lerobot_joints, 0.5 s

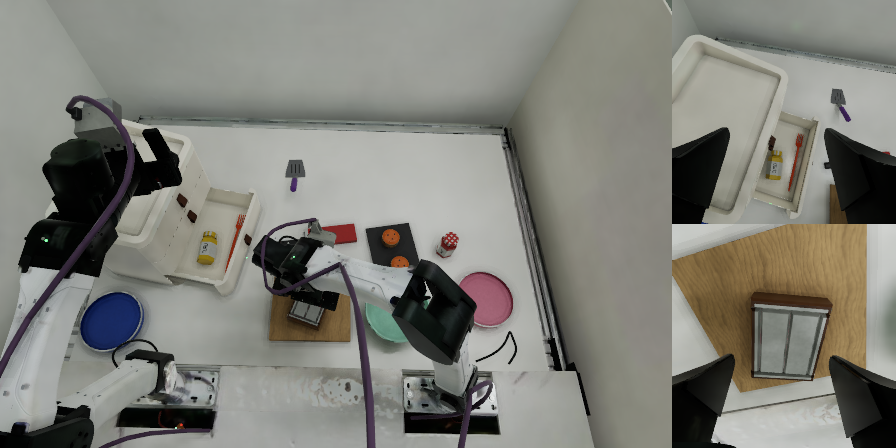R joints 61 110 82 -56 17 75, 195 11 78, 30 -8 -95, -25 -97 0, 90. L joints -6 62 76 -33 -10 -10, 341 297 378, 94 8 -33, 12 -99 11, 91. Camera -89 -42 963, 47 0 -88, 3 -100 2
{"right_j1.pos": 61.3, "right_j2.pos": 110.1, "right_j3.pos": 81.7, "right_j4.pos": -55.7, "right_j5.pos": 17.2, "right_j6.pos": 74.6, "right_grip.pos": 99, "left_j1.pos": -5.8, "left_j2.pos": 62.0, "left_j3.pos": 75.9, "left_j4.pos": -33.1, "left_j5.pos": -10.1, "left_j6.pos": -9.8, "left_grip.pos": 100}

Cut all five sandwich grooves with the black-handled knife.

{"right_j1.pos": 54.4, "right_j2.pos": 102.2, "right_j3.pos": 73.6, "right_j4.pos": -38.3, "right_j5.pos": 11.4, "right_j6.pos": 40.1, "right_grip.pos": 100, "left_j1.pos": -5.8, "left_j2.pos": 62.0, "left_j3.pos": 75.9, "left_j4.pos": -33.1, "left_j5.pos": -10.1, "left_j6.pos": -9.8, "left_grip.pos": 100}
